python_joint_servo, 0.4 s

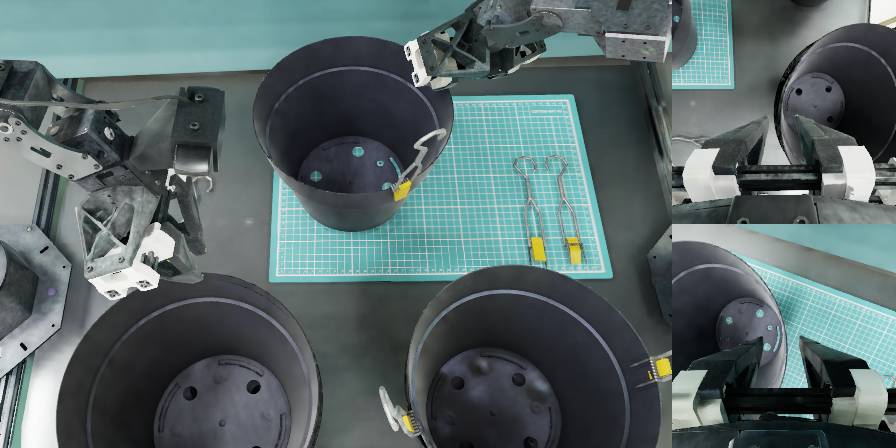R joints -27 -3 21 -13 45 51, 218 -103 181, 35 34 -87, 37 -90 -21, 38. L joints -1 -24 29 -11 62 -2, -41 160 239, -19 -39 -90, -98 -2 21, 28. Camera -275 16 767, 45 1 -89, -1 -100 -2
right.servo_j([-0.468, -0.058, 0.363, -0.222, 0.780, 0.892])
right.gripper.move(0.038)
left.servo_j([-0.014, -0.427, 0.511, -0.198, 1.085, -0.034])
left.gripper.move(0.028)

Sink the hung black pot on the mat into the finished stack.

right.servo_j([-0.463, -0.060, 0.377, -0.233, 0.766, 0.907])
right.gripper.move(0.000)
left.gripper.move(0.029)
